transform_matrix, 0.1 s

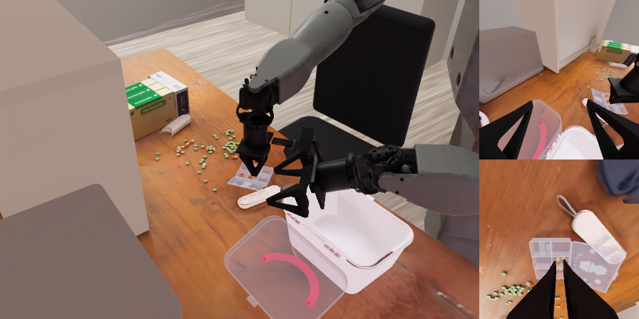R 535 52 31, -1 1 -100, 7 100 1, 12. L 448 257 175, 93 3 -37, 2 -100 -1, 90. Camera 349 942 778, 19 -76 -62, -97 -24 0
right matrix: -0.998 0.066 -0.006 0.535 0.066 0.998 0.009 0.052 0.006 0.008 -1.000 0.031; gripper: 0.012
left matrix: 0.372 0.023 0.928 0.448 -0.002 -1.000 0.026 0.257 0.928 -0.011 -0.372 0.175; gripper: 0.090

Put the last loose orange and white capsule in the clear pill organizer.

right matrix: -0.999 -0.046 -0.004 0.553 -0.046 0.999 0.002 0.036 0.004 0.002 -1.000 0.039; gripper: 0.013
left matrix: 0.372 0.023 0.928 0.447 -0.002 -1.000 0.026 0.260 0.928 -0.011 -0.372 0.175; gripper: 0.089
